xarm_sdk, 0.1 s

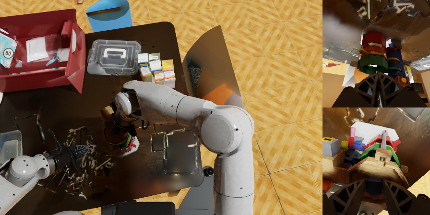R 374 146 233, -8 33 -94, -79 -59 -14, 25. L 298 261 215, 47 -54 -70, 76 66 1, 3. Camera 69 -40 1194, 38 2 -92, 1 -100 -1
right.set_servo_cartesian([374.0, 146.2, 232.7, -171.8, 17.9, -50.6])
right.set_gripper_position(239)
left.set_servo_cartesian([297.6, 260.8, 215.0, 179.6, 45.4, 130.6])
left.set_gripper_position(30)

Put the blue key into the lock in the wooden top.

right.set_servo_cartesian([374.3, 145.2, 228.0, -171.9, 17.8, -50.5])
right.set_gripper_position(0)
left.set_servo_cartesian([297.4, 260.6, 214.8, 179.5, 45.3, 130.7])
left.set_gripper_position(37)
